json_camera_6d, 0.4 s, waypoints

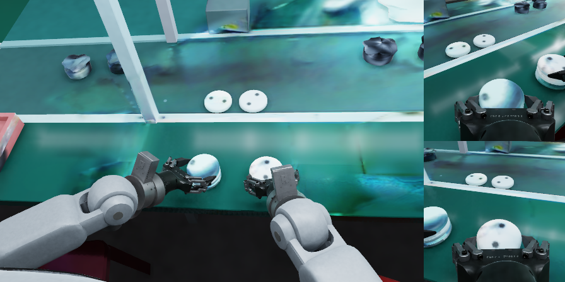R 137 77 941, -5 -26 97, 98 -20 0, 84. L -24 71 969, 58 -16 79, 76 47 -46, 84. Camera 855, -12 -59 -80
{"right": {"position": [0.137, 0.077, 0.941], "rotation": [-0.192, -0.946, -0.260, 0.980, -0.199, -0.001], "gripper": 0.084}, "left": {"position": [-0.024, 0.071, 0.969], "rotation": [0.296, -0.869, -0.396, 0.755, 0.466, -0.460], "gripper": 0.084}}

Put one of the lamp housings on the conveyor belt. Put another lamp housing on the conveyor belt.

{"right": {"position": [0.135, 0.061, 0.928], "rotation": [-0.189, -0.948, -0.257, 0.981, -0.196, 0.004], "gripper": 0.066}, "left": {"position": [-0.026, 0.055, 0.956], "rotation": [0.296, -0.869, -0.397, 0.759, 0.466, -0.455], "gripper": 0.066}}
